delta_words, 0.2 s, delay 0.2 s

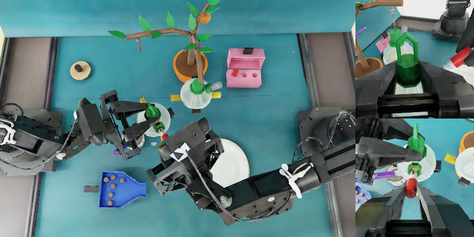R -18 549 96, -47 63 61, 82 6 56, 14. L -56 561 166, 90 14 41, 41 4 -91, 24. Camera 796, 0 97 26, 100 0 0

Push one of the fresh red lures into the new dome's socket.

R left 7 down 11 away 14 tipaway 0 close 14 L right 0 tipaway 0 close 24
